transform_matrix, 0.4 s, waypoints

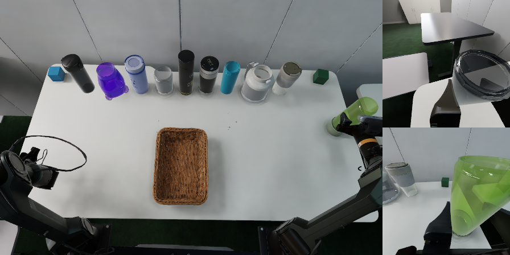R 434 -644 127, 93 -12 -34, -13 -99 0, 72. L 213 603 106, 24 83 -51, 96 -28 0, 62. Camera 5 1 923, 42 -2 -91, 1 -100 2
right matrix: 0.333 -0.128 0.934 0.434 -0.043 -0.992 -0.121 -0.644 0.942 0.000 -0.336 0.127; gripper: 0.072
left matrix: 0.143 0.959 0.244 0.213 0.486 -0.283 0.827 0.603 0.862 0.001 -0.507 0.106; gripper: 0.062

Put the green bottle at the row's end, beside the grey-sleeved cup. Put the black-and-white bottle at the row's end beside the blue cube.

right matrix: 0.339 -0.126 0.932 0.435 -0.040 -0.992 -0.120 -0.643 0.940 0.003 -0.341 0.141; gripper: 0.032
left matrix: 0.158 0.953 0.259 0.217 0.487 -0.304 0.819 0.601 0.859 -0.003 -0.512 0.130; gripper: 0.022
